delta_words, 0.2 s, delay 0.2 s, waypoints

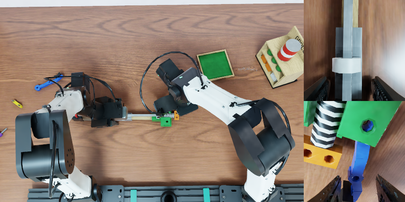R 77 858 290, 5 99 12, -38 -9 92, 37. L -164 887 251, 49 87 3, -1 4 -100, 42. Camera 905, -3 94 33, 100 4 0

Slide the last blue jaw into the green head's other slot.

R left 4 up 38 away 2 tipnear 1 open 1 L left 33 up 61 away 19 tipaway 1 open 1
